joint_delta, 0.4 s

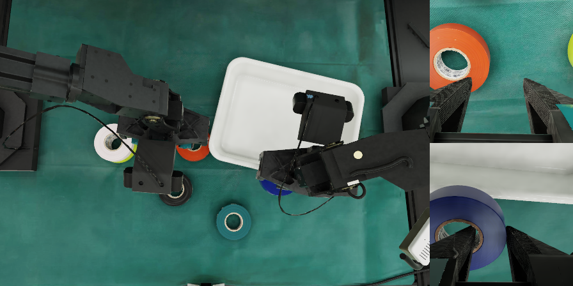R joints 18 2 28 0 60 119, -105 -159 98, 0 -1 -100, -18 -98 1, 24. L joints -3 16 15 -4 59 94, -28 73 60, -7 1 -100, 8 100 1, 43. Camera -137 3 676, 16 -3 -99, 1 -100 3

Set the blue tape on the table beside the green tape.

R595511514502470589485 L492521467527503505501
